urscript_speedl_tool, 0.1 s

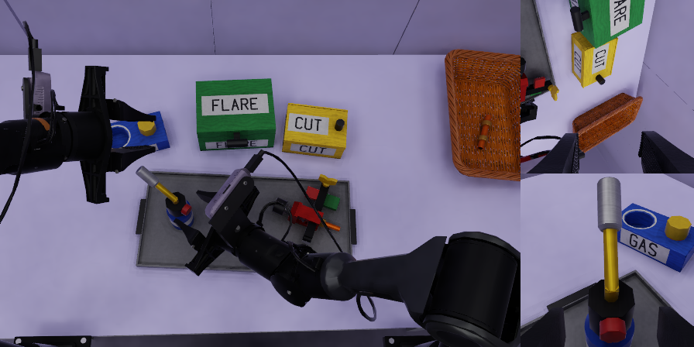R -85 722 241, -74 43 52, 57 -3 82, 53. L -137 545 289, 61 67 41, 3 -54 84, 35. Camera 855, 3 92 39, 100 -4 0

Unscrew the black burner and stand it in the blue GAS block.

speedl(in_tool([-0.013, 0.003, 0.062, 0.05, -0.24, 0.02]), a=5) # right
rq_move(116) # right
speedl(in_tool([0.000, 0.000, 0.000, 0.00, 0.00, 0.00]), a=5) # left
rq_move(162) # left
